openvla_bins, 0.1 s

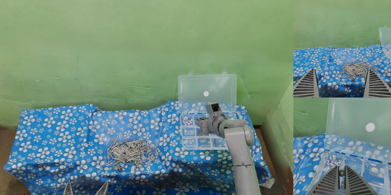R 255 110 1184, -19 -2 98, 96 -21 18, 13. L -204 303 856, 1 -42 91, 100 1 -1, 119. Camera 1098, -2 -66 -75

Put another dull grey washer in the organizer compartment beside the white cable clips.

131 129 138 128 129 128 16 128 128 128 128 128 128 253
